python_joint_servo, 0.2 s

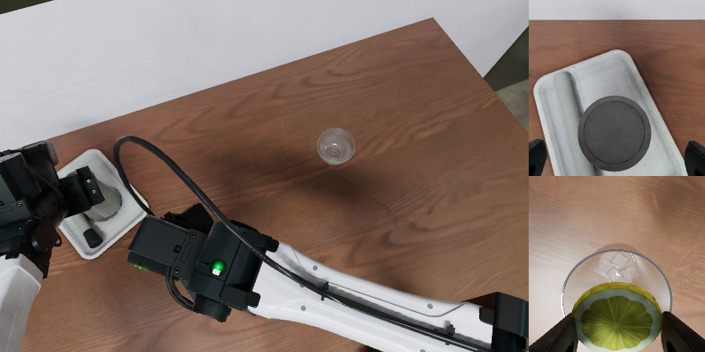R joints 50 103 96 -70 7 32, 270 26 193, 24 8 -97, 28 -96 -1, 51. L joints -2 108 83 -21 0 -1, 516 241 168, 70 -1 -72, -1 -100 0, 87. Camera 155 -14 760, 38 -14 -91, -37 -93 0
right.servo_j([0.865, 1.802, 1.679, -1.216, 0.123, 0.561])
right.gripper.move(0.051)
left.servo_j([-0.032, 1.881, 1.444, -0.365, -0.003, -0.014])
left.gripper.move(0.087)

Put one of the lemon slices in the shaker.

right.servo_j([0.864, 1.810, 1.674, -1.205, 0.124, 0.554])
right.gripper.move(0.047)
left.gripper.move(0.088)
